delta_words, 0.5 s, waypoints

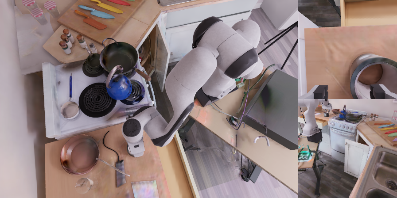R -75 931 154, -4 100 3, 26 4 -96, 50. Camera 1027, 0 93 37, 100 0 0

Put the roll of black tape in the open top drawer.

R left 8 down 10 near 12 tipnear 2 tipright 2 open 2
